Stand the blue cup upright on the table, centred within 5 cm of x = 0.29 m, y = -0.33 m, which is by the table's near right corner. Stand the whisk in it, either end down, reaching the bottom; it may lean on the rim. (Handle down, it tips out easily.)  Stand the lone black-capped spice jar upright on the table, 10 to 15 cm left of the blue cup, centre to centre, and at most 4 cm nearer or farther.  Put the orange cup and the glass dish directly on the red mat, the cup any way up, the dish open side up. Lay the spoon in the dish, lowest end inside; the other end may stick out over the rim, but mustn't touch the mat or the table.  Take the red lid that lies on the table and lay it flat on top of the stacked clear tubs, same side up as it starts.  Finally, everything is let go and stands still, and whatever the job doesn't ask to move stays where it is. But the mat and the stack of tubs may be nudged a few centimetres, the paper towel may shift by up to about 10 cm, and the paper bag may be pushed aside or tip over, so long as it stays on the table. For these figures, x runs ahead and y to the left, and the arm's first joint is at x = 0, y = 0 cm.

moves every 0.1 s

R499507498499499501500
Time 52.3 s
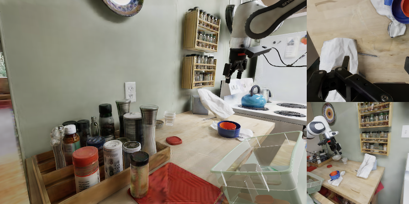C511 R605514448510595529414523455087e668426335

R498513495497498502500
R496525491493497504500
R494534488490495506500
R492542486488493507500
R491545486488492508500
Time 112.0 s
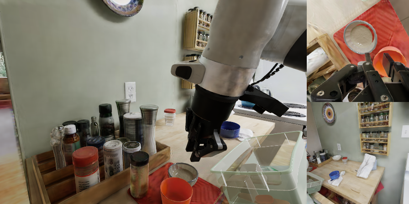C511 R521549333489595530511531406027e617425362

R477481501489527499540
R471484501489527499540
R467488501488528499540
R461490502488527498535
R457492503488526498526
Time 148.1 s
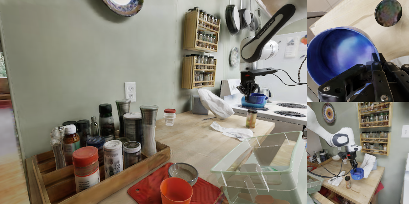C511 R645541473513599505402514488004e655417370

R524522511499505504495
R520532512499505504495
R513530511499504504495
R510535511499503503495
R508539512500503503495
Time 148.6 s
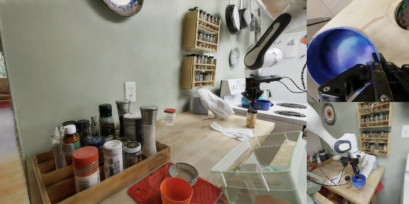C511 R653552474511599503401512496004e654418377

R504530511500502503495
R503531510500502503495
R502529510
R502528510500501502495
R502526509
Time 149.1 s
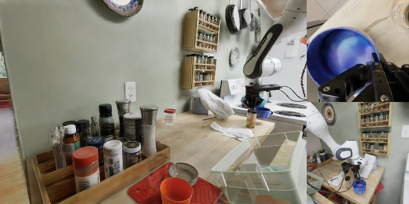C511 R654564474510599502401510499004e651420387

R501522509
R500519509
R499515509
R499512509
R498507509
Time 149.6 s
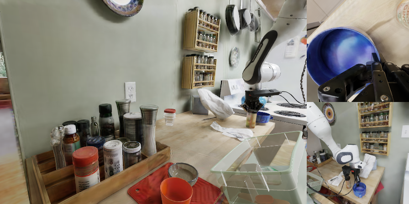C511 R654570474510599501401510500004e649421393

R498507509
R497507508
R496508508
R496507507
R496505508
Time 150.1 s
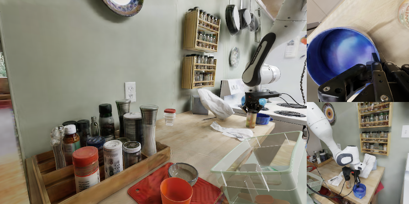C511 R654573474510599501401510500004e648422396

R496503508
R496501509
R496500509
R496500509
R496500509
R497500509
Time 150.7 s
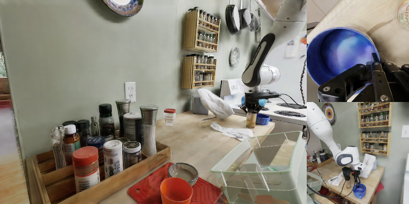C511 R654573474510600501400510500004e648423396

R497500508
R498500507
R498500507
R499499507
R499499506
R499499506
R499499506
R499499506
R499499506
R499500506
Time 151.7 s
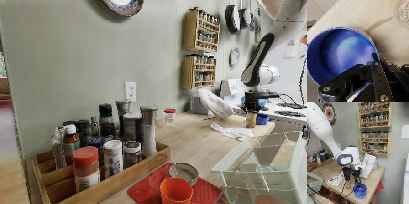C511 R653573475509600502400509499004e648423397

R499500504
R499501502
hold
hold
hold
hold
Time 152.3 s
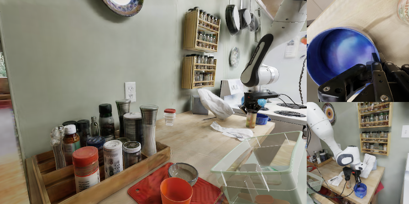C511 R653573476509600502400509499004e648423397

R500500501500501500521
R500500500500501500521
R501500500500501500520
R501500499500500500510
hold
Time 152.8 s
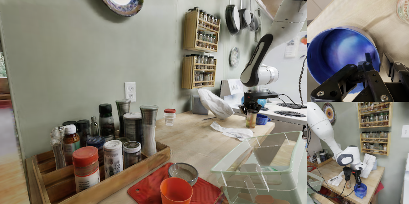C511 R653573476509600502400509499026e648423397

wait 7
R500492499
R499484499
R498471499
R497459498
R490455498501508500500
R483455499502516500500
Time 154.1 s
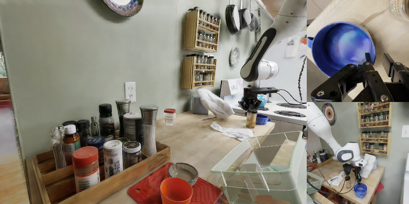C511 R651565477507600503400507502026e649421391

R472464500503522499500
R463472503503524498500
R467482502502520498500
R465487505501518498500
R465490507501519497500
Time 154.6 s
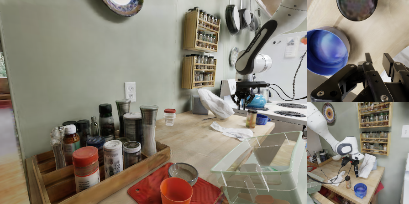C511 R638557479507600505404506526026e649419385

R469492507501517497500
R465494509502519497495
R462497510502522497495
R472499509501518497500
R469499510501519497500
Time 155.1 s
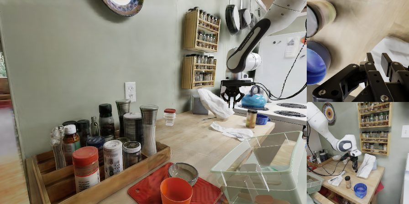C511 R623555481507600506412504547021e645420387

R467499512502522497500
R475499510501518497500
R470499510501518496500
R467499511501519496500
R471498511501517496500
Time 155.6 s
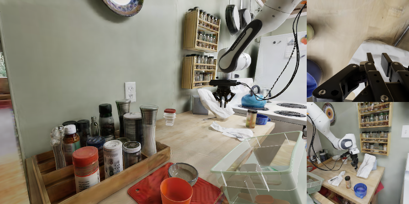C511 R611555484509599506424503565021e641421391

R467500512502518497500
R467502512502518497500
R468502512502518496500
R478502509501513496500
R482504509501513496500
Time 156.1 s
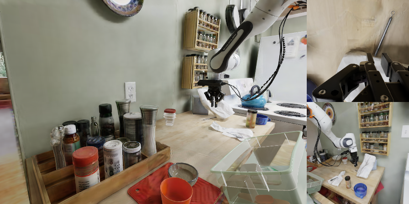C511 R598555487510599506437501577021e636424396

R486505508501513497500
R488505508501513497500
R488505507501512497500
R489504506501511497500
R493502504501508497500
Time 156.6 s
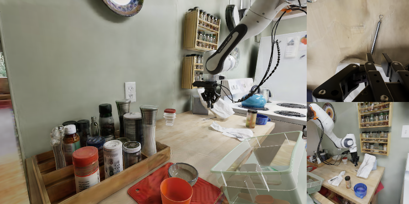C511 R593557489510599506447500585021e633426399

R495503503501508497500
R497505503501509496500
R498506503501509496500
R498507503501509497500
R499505503501507497500
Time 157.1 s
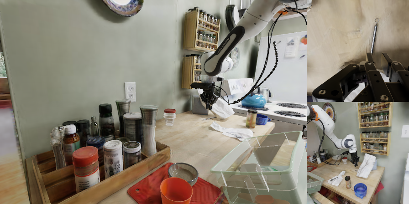C511 R592560489511599506454500589021e631427400

R501503504501505497500
R501500504501504497500
R501499504501503497500
R501499503501503497500
R502499503501503497500
